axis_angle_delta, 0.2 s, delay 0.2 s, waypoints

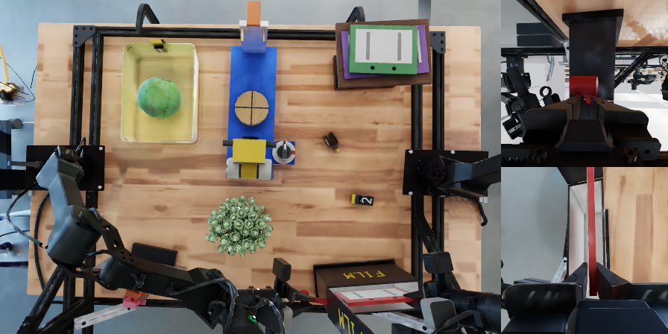R -258 -325 174, -24 41 -88, 97 10 -22, 7. L -296 -127 116, -10 -95 -31, 99 -11 -1, 9. Camera -14 -5 737, 3 2 -100, 2 -100 -2

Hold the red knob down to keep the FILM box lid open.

right position: -1.2 0.0 -5.3; rotation: 0.67 0.74 -0.11 0.1; gripper: 0.0
left position: 0.1 0.0 -0.2; rotation: 0.82 -0.38 -0.42 0.6; gripper: 0.8
